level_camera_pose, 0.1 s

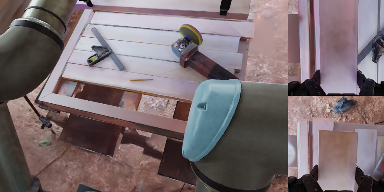R 192 511 567, 1 100 -1, -28 0 -96, 70. L -286 520 706, 2 100 -1, -29 0 -96, 70. Camera 768, -14 89 44, 99 16 0
R548628392501600499472500404070 L428630427502600499471500404070

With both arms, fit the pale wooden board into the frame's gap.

R547627388501600499472500404030 L427629423502600500471500404029
